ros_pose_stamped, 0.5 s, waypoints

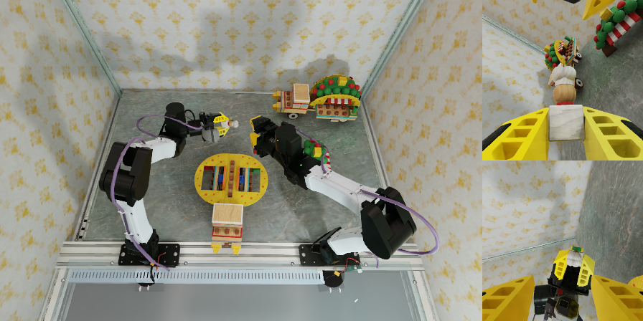R 360 -45 241, 80 54 -26, -28 -4 -96, 53. L 417 51 195, 26 -96 -10, -58 -8 -81, 27. Camera -165 3 954, 49 -1 -87, 0 -100 1
right_pose: {position: {x: 0.3595, y: -0.0446, z: 0.2414}, orientation: {x: -0.676, y: 0.414, z: -0.251, w: 0.555}}
right_gripper: {position: 0.0526}
left_pose: {position: {x: 0.4174, y: 0.0514, z: 0.1946}, orientation: {x: 0.318, y: -0.670, z: 0.661, w: 0.117}}
left_gripper: {position: 0.0266}

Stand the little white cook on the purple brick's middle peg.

right_pose: {position: {x: 0.3595, y: -0.0446, z: 0.2413}, orientation: {x: -0.676, y: 0.414, z: -0.251, w: 0.556}}
right_gripper: {position: 0.0527}
left_pose: {position: {x: 0.4120, y: 0.0420, z: 0.2151}, orientation: {x: 0.262, y: -0.678, z: 0.678, w: 0.112}}
left_gripper: {position: 0.0000}
